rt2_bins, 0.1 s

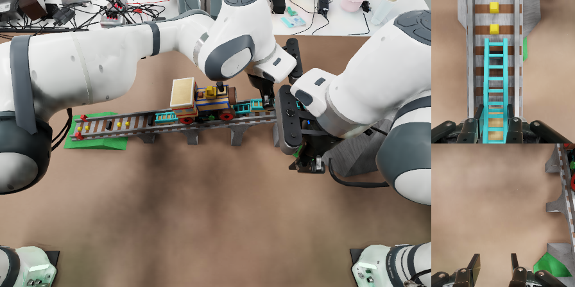R 229 -195 325, 1 13 -99, 100 -2 0, 42. L 448 -186 225, -1 -35 -94, -100 2 0, 31. Camera -1 -5 847, 45 -3 -89, 0 -100 3

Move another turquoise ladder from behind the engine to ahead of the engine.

0 128 128 128 128 128 128 132 127 129 132 128 128 128 255
